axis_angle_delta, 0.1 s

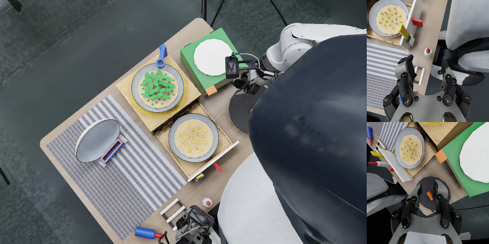R 290 -201 165, 13 55 -82, 70 -64 -32, 28. L 66 155 132, 18 -69 -70, -97 -26 0, 65. Camera 176 135 1134, 15 -13 -98, -65 -76 0

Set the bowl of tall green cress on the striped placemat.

right position: 2.4 1.4 0.7; rotation: 0.16 0.42 -0.89 9.5; gripper: 2.6
left gripper: 6.6
